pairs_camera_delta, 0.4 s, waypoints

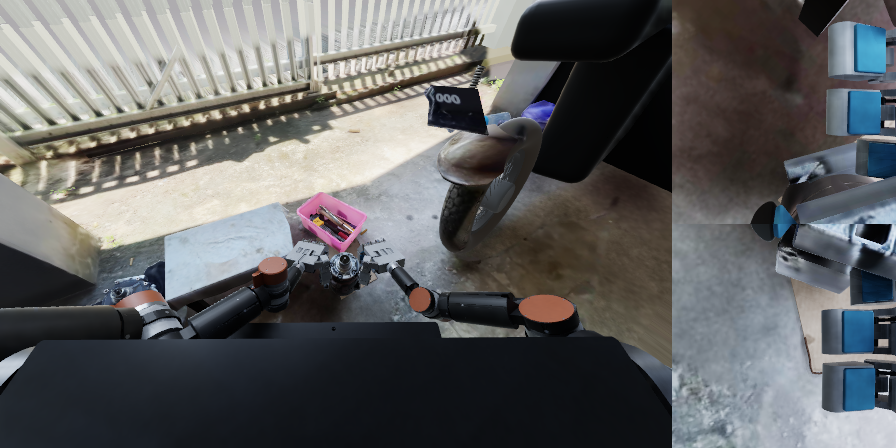R 113 197 880, -5 84 54, -26 51 -82, 24, tips -100 -57 141, -105 -120 140, -60 -105 116, -35 -121 112. L -56 195 878, 0 83 55, -25 -53 81, 25, tips -100 59 139, -105 125 139, -59 106 116, -31 117 105. Base. Camera 965, 0 -61 -79

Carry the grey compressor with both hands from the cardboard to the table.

R: position x=+7 y=-10 z=-12 rotation rx=+0.0 ry=+0.0 rz=+0.1 grip=-3 thumb thumb_x=+1 thumb_y=+1 thumb_z=+0 index index_x=+0 index_y=+0 index_z=+0 middle middle_x=+0 middle_y=-1 middle_z=+0 ring ring_x=+0 ring_y=+0 ring_z=+0 | L: position x=+7 y=-10 z=-11 rotation rx=+0.0 ry=+0.1 rz=-0.1 grip=-3 thumb thumb_x=+0 thumb_y=+0 thumb_z=+0 index index_x=+0 index_y=+0 index_z=+0 middle middle_x=+0 middle_y=+0 middle_z=+0 ring ring_x=+0 ring_y=+1 ring_z=+1 | base forward=+0 left=+0 turn_left=+0.0
